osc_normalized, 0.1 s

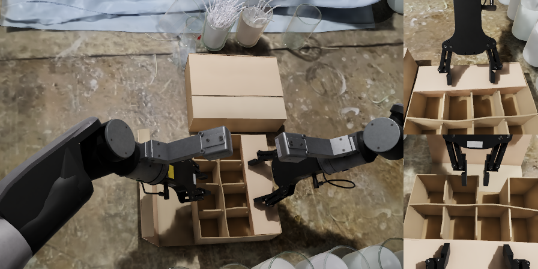R 403 -94 84, 3 64 -76, 100 -4 0, 70. L 405 19 83, -3 -69 -72, -100 5 0, 26. Camera 163 192 859, 40 -21 -89, -14 -97 17

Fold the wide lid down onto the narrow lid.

[0.003, 0.002, -0.002, 0.000, 0.000, 0.000, -1.00, 0.009, 0.025, 0.030, 0.000, 0.000, 0.000, -0.21]
